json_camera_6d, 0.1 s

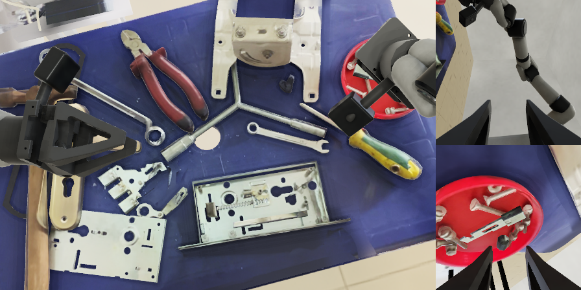R 236 -117 662, 7 -18 98, -72 -69 -7, 32. L -108 -3 514, 99 2 -16, -15 -27 -95, 34. Camera 674, -6 -27 -96
{"right": {"position": [0.236, -0.117, 0.662], "rotation": [-0.687, 0.704, 0.179, -0.723, -0.687, -0.073], "gripper": 0.032}, "left": {"position": [-0.108, -0.003, 0.514], "rotation": [0.064, -0.963, 0.261, -0.151, -0.268, -0.952], "gripper": 0.034}}

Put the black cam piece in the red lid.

{"right": {"position": [0.203, -0.108, 0.656], "rotation": [-0.568, 0.803, 0.182, -0.820, -0.572, -0.034], "gripper": 0.036}, "left": {"position": [-0.108, -0.005, 0.512], "rotation": [0.065, -0.963, 0.263, -0.143, -0.270, -0.952], "gripper": 0.035}}
